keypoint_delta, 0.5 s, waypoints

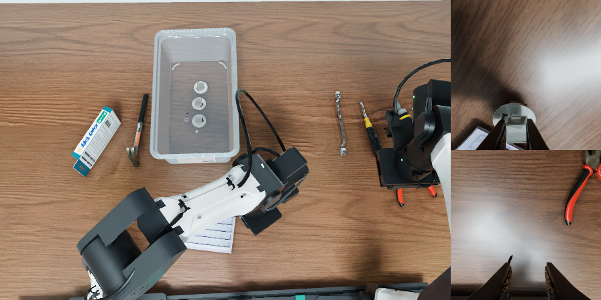R 296 784 219, -1 100 -2, 100 1 3, 25. L 29 890 177, -1 100 -2, 57 -1 -82, 15. Camera 926, -3 94 34, 100 3 0

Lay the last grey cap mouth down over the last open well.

R500500500 L500502500516500473480501525
